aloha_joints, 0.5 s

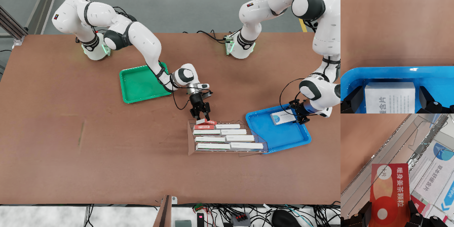R joints 65 74 -10 -51 -101 138 4, 552 215 83, 93 31 -22, -2 60 80, 60. L joints 14 29 12 -123 -12 152 -68, 497 782 16, -1 0 -100, 98 22 0, 89. Camera 848 28 1052, -34 -1 -94, 0 100 -1
[0.243, 0.509, 0.202, -2.153, -0.212, 2.646, -1.188, 1.00, 1.139, 1.294, -0.167, -0.882, -1.765, 2.417, 0.071, 0.67]

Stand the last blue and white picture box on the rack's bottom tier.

[0.254, 0.506, 0.192, -2.155, -0.222, 2.649, -1.176, 0.33, 1.143, 1.300, -0.171, -0.875, -1.767, 2.411, 0.078, 0.84]
